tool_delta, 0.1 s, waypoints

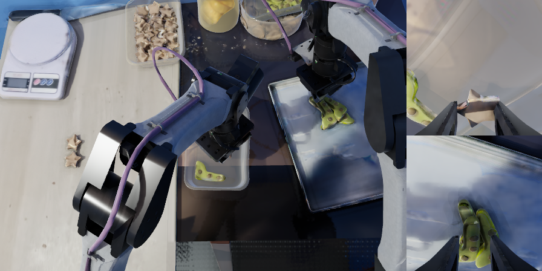R 192 813 444, 8 99 -11, 87 -1 49, 26. L -16 830 332, 1 100 0, 73 -1 69, 31. Camera 860, -7 91 40, 100 8 0

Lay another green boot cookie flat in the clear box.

R499497518501497501501 L498498512502500501498
